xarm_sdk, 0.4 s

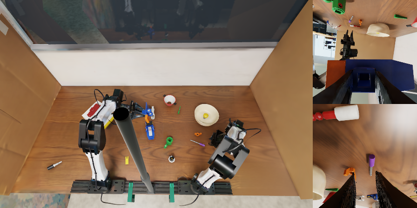R 250 -369 74, 18 32 -93, -91 41 -4, 31. L 385 50 200, -5 -94 -34, 99 -1 -12, 27. Camera -91 -44 1017, 55 2 -83, 1 -100 -1
right.set_servo_cartesian([249.5, -369.5, 73.8, -177.7, 21.7, -113.2])
right.set_gripper_position(268)
left.set_servo_cartesian([384.9, 49.5, 199.9, -160.9, 69.0, 107.4])
left.set_gripper_position(231)

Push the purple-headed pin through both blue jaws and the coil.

right.set_servo_cartesian([241.2, -356.6, 66.4, -180.7, 22.8, -115.0])
right.set_gripper_position(269)
left.set_gripper_position(0)
